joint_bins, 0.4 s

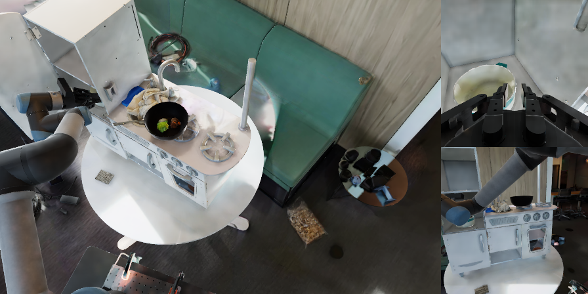R joints -140 -18 52 -151 -147 59, 722 501 453, 72 -50 -48, -56 -83 1, 22. Camera 52 -321 1535, 49 18 -85, 35 -94 0

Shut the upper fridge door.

130 123 134 129 127 131 0
